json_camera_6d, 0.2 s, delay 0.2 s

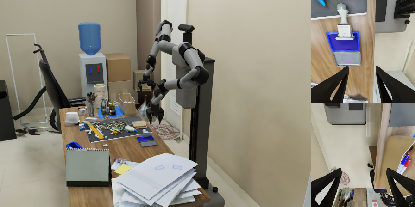R -69 -96 2240, 0 94 34, -95 11 -30, 89. L -3 124 1788, 2 94 34, 96 -11 26, 53. Base. Camera 847, 0 -94 -34
{"right": {"position": [-0.069, -0.096, 2.240], "rotation": [0.324, 0.325, -0.889, -0.946, 0.113, -0.303], "gripper": 0.089}, "left": {"position": [-0.003, 0.124, 1.788], "rotation": [-0.279, -0.321, 0.905, 0.960, -0.109, 0.258], "gripper": 0.053}, "base": [0.000, 0.000, 0.000]}

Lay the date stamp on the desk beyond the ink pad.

{"right": {"position": [-0.069, -0.096, 2.241], "rotation": [0.322, 0.325, -0.889, -0.947, 0.113, -0.302], "gripper": 0.090}, "left": {"position": [-0.064, 0.140, 1.843], "rotation": [-0.256, -0.332, 0.908, 0.967, -0.084, 0.242], "gripper": 0.054}, "base": [0.000, 0.000, -0.001]}
